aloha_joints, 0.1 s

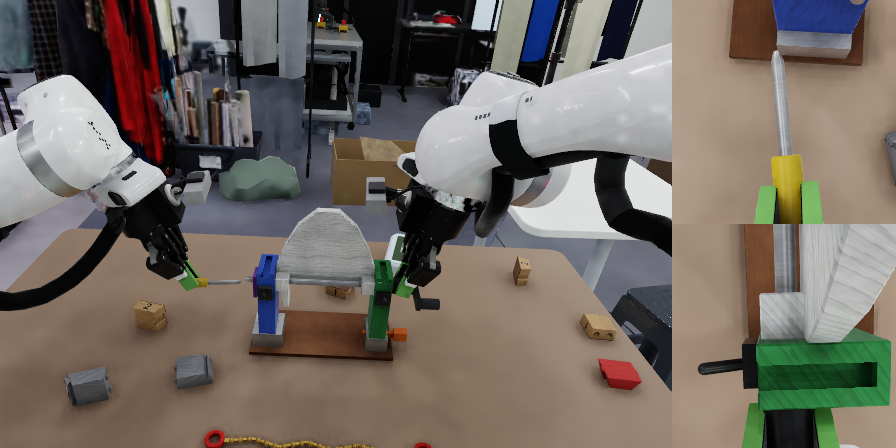R joints 30 -1 -5 -125 17 132 -73, 498 -123 146, 4 26 -96, 100 -1 4, 25. L joints -13 -1 3 -128 -34 129 95, 524 227 117, 3 -44 -90, -99 -14 3, 15. Camera -115 16 593, 87 -3 -49, -1 -100 6
[-0.234, -0.013, 0.061, -2.239, -0.594, 2.259, 1.656, 0.17, 0.531, -0.026, -0.088, -2.176, 0.301, 2.307, -1.274, 0.29]

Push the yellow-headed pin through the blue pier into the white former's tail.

[-0.233, -0.033, 0.066, -2.260, -0.641, 2.225, 1.777, 0.00, 0.531, -0.026, -0.088, -2.176, 0.301, 2.307, -1.274, 0.00]
